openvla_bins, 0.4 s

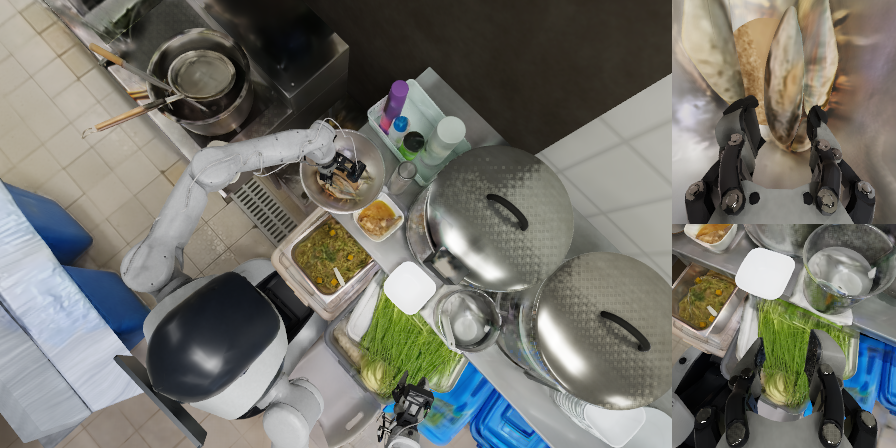R 222 434 1072, 29 -69 67, 93 36 -3, 44. L -8 -170 1335, 19 31 93, -48 86 -19, 48. Camera 1348, 1 -14 -99

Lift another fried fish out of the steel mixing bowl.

128 128 128 128 128 128 93 128 130 144 128 128 128 101
